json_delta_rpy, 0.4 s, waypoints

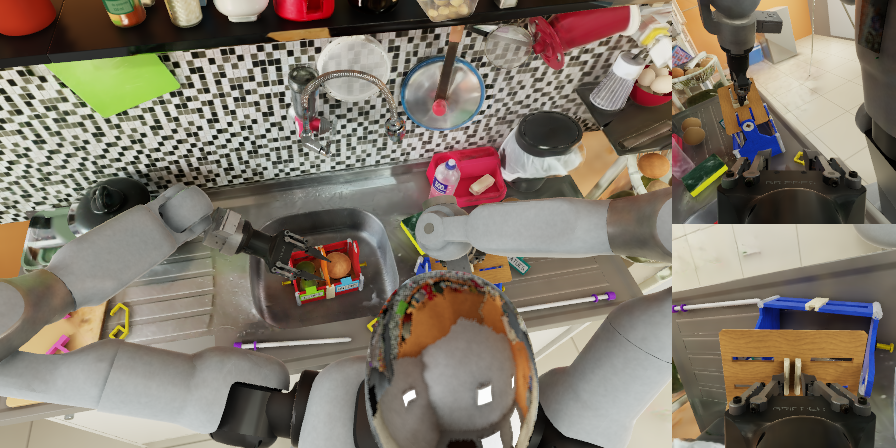R 384 -162 263, 31 -35 -88, -10 91 -40, 20. L 288 154 341, -2 -87 -49, -95 17 -26, 39. Camera -108 80 1127, 54 7 -84, 12 -99 0

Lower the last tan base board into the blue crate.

{"right": {"position": {"x": -3.0, "y": -2.0, "z": -77.0}, "rotation": {"roll": 7.5, "pitch": 1.6, "yaw": 0.3}, "grip": 0.08}, "left": {"position": {"x": 0.0, "y": -0.2, "z": 0.1}, "rotation": {"roll": -0.1, "pitch": 0.0, "yaw": 0.0}}}
